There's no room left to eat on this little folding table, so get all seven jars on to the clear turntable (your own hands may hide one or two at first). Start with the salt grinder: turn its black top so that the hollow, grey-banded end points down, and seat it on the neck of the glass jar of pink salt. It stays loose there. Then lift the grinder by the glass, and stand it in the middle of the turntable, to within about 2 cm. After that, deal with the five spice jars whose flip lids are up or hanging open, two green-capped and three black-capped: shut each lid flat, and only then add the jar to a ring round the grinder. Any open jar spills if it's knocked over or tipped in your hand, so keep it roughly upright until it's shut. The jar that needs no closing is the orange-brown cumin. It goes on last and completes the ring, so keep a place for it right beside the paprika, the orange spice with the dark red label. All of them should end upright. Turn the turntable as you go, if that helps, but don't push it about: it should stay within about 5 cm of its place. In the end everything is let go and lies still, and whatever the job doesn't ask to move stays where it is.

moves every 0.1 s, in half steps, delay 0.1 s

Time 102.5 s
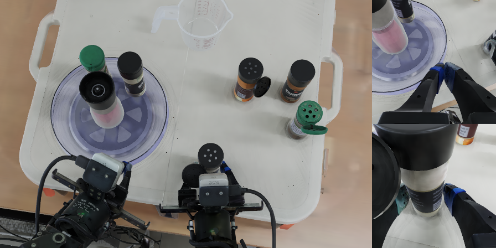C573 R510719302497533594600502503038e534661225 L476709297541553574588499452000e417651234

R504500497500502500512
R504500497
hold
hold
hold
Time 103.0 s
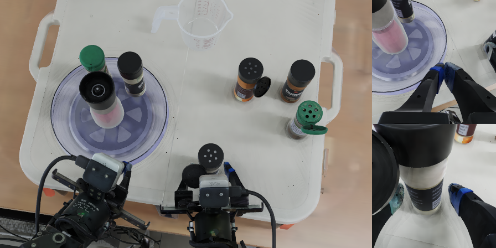C573 R510719301497533594600502502050e534661225 L476709297541553574588499452000e417651234

R498498500498484500500
R496494499498468498500
R502494498497462496500 L507498491500514498540
R498490502499462496500 L515498479502530498540
R497488505500460498500 L513498478504536497540e479486507
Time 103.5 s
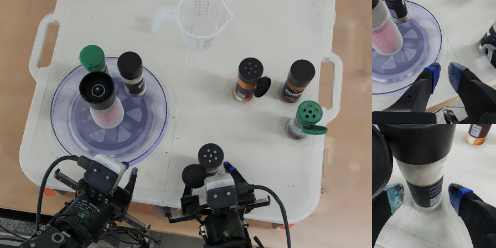C573 R510719300480535591598501521050e541660225 L477709296546553571585497447021e416651234

R497490505498460498500 L516498475503536495540e483488509
R501490504499462496500 L511498480504534497540
R498490502499462496500 L511500478504534497533
R496490501497460496500 L515498479506536497517
R498490502497460496500 L515500477504536497506
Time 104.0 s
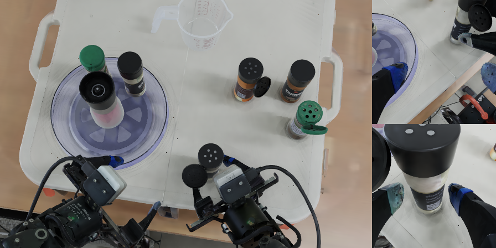C573 R508716300448538577583501556050e551655231 L483708289571548552561496421092e412647238

R501492504499462496500 L513500478504536497500
R503494504499462496500 L513498478503536495500
R502494502497462496500 L513500478503536495500
R505492503497462496500 L513500478504534497500
R505492503499466496500 L511500480504532497500
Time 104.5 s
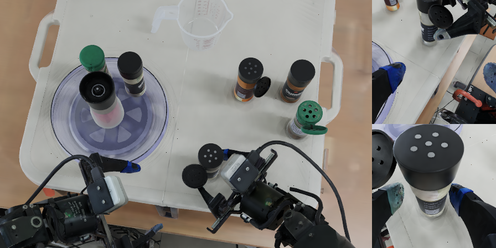C573 R506714300425539553559502581050e555652239 L487707283585544528532497405093e411647243

R505494505499472496500 L509500482502528498500
R502496502499476496500 L508500487502522498500
R501498504500486498500 L505500493502512500500
R498498502500486498500 L503500493502512500500
R498498498498482498500 L506498489502516498500
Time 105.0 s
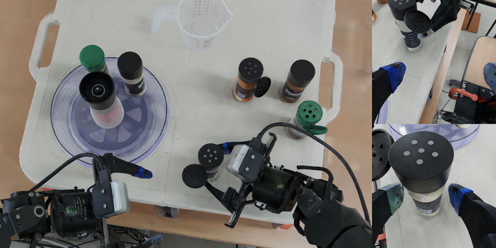C573 R507713300418541540545501589050e556650245 L489707280590542514516498401093e411647247

R500496502498480498500 L508498489502518498500
R501496504500482498500 L506500489502518498500
R501496504500490498460 L505500493502510498500
R500498502500496498460
R500500500500498500463
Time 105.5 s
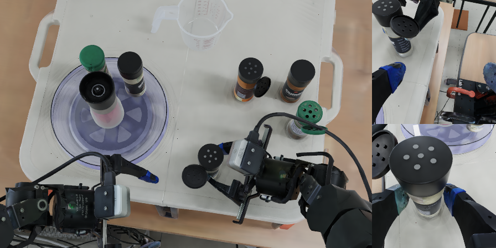C573 R507713300414542530534502594037e555649250 L490707278591541504504499400093e412647250

R502500500500498500463
R502500500500498498463
hold
hold
hold
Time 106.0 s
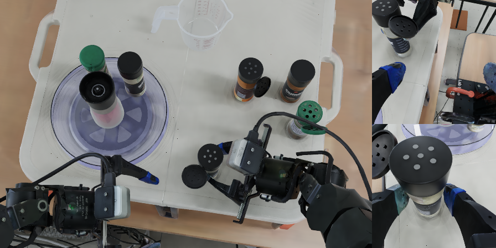C573 R507713300414542529533502594037e555649250 L490707278591541503504499400093e413648250

hold
L520522501500498500500
L538544500500496500500
L552542496
L552534498498498500500
L545508503
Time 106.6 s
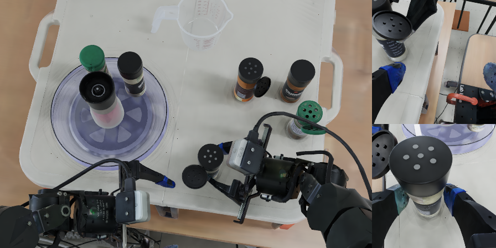C573 R507713300414542529533502595037e555649250 L499714277591540505506499400093e419653250

L535490503
L519470503
L507460503
L498456502
L493458497
